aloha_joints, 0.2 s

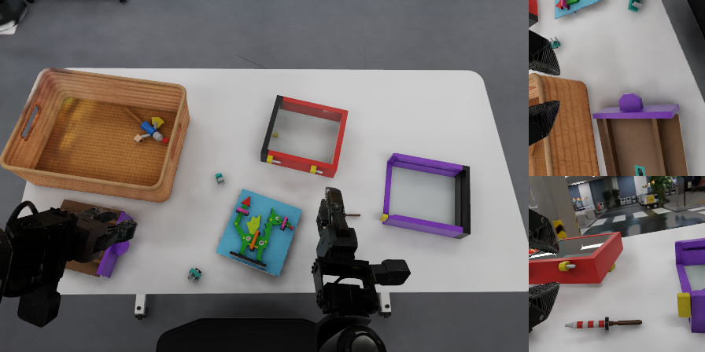R joints 9 -30 45 -122 -115 -53 -13, 434 -151 83, 90 3 -43, -43 15 -89, 35. L joints -60 89 -78 -138 -74 -36 -37, 352 262 145, 46 -17 -87, 33 94 0, 31. Camera 146 -6 872, 39 -1 -92, 2 -100 2
[-1.043, 1.560, -1.354, -2.404, -1.299, -0.635, -0.647, 0.33, 0.155, -0.532, 0.791, -2.131, -2.007, -0.925, -0.231, 0.37]

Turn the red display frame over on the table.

[-1.056, 1.625, -1.341, -2.411, -1.319, -0.652, -0.582, 0.33, 0.144, -0.487, 0.816, -2.049, -1.985, -0.911, -0.142, 0.38]
